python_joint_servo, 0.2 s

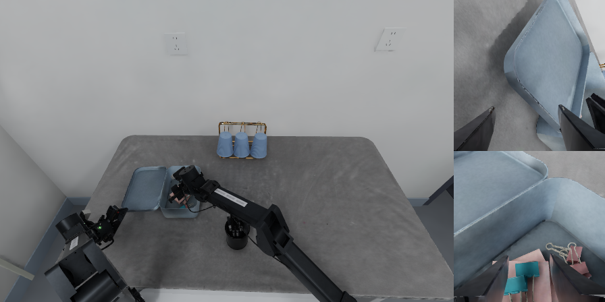R joints 52 155 143 -21 2 0, 446 253 76, 52 63 -58, 77 -64 -1, 35. L joints 49 77 34 -10 50 -20, 291 431 93, 82 -20 -54, 38 -52 76, 53. Camera -121 15 854, 71 4 -71, 3 -100 -2
right.servo_j([0.899, 2.707, 2.488, -0.373, 0.036, 0.003])
right.gripper.move(0.035)
left.servo_j([0.856, 1.337, 0.594, -0.168, 0.866, -0.354])
left.gripper.move(0.053)

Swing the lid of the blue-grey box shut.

right.servo_j([0.900, 2.700, 2.484, -0.373, 0.038, 0.009])
right.gripper.move(0.040)
left.gripper.move(0.054)
